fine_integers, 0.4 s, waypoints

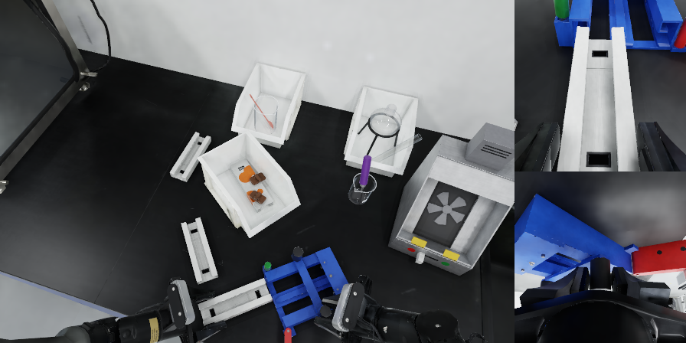R 335 -102 67, 7 71 -70, -100 10 0, 22. L 277 116 33, 54 -67 -52, -78 -63 0, 47. Camera 171 -8 790, 51 16 -84, 30 -95 1
33458,-10230,6688,-16567,18246,6881,2209,27698,11585,3336,21843,-10429,12298,4729

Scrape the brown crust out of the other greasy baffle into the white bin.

33540,-10226,6687,-16510,18272,6870,0,28269,11173,3311,21904,-10654,12089,365
